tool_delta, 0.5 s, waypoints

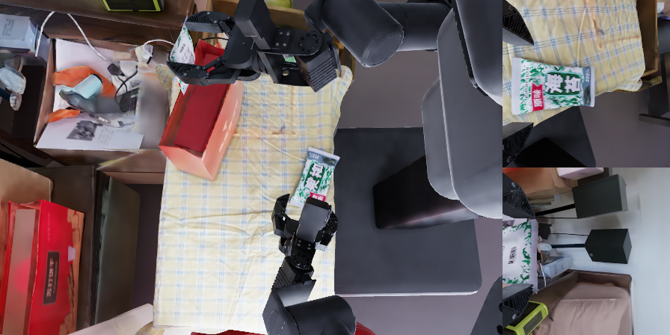R -126 643 370, -90 33 28, 30 1 95, 79. L 127 917 126, 23 72 65, 94 0 -33, 90. Camera 965, 0 97 22, 100 0 0

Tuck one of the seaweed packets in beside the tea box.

R444501517500500499495 L500500500501499501501
